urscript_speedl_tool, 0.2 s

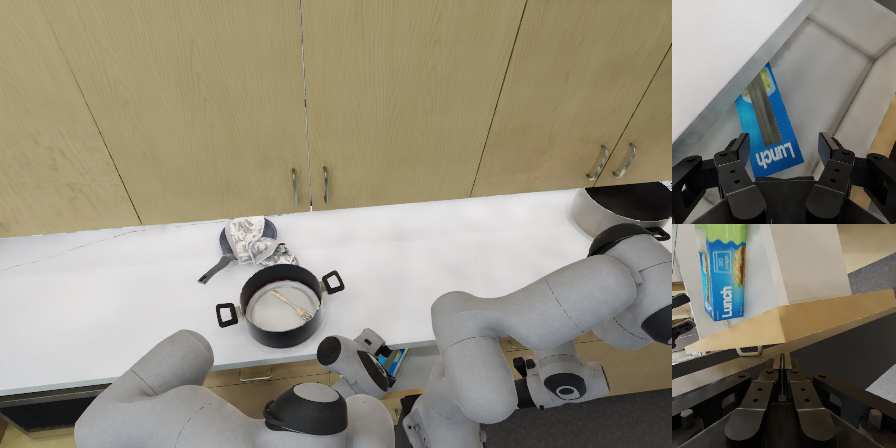R 400 1214 503, -77 63 8, 61 77 -17, 1. L 133 1190 582, 46 85 26, 66 -13 -74, 62. Camera 1149, 0 71 71, 100 0 0

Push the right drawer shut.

speedl(in_tool([0.000, 0.000, 0.000, 0.00, 0.00, 0.00]), a=5) # right
rq_move(255) # right
speedl(in_tool([0.040, 0.013, -0.132, -0.14, -0.13, 0.85]), a=5) # left
rq_move(76) # left
